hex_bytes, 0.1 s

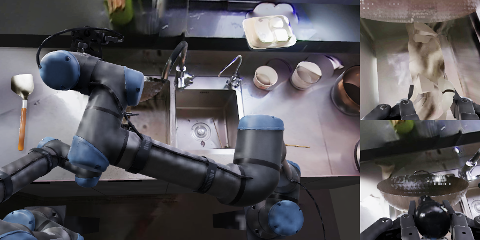R -174 719 441, 7 83 55, 99 0 -12, 36. L -152 1072 383, 13 84 53, 99 -8 -11, 40. Camera 1396, 7 93 36, 100 -8 0

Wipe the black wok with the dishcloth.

800800800800800800FFF7F47AB80585C7FA829FA0
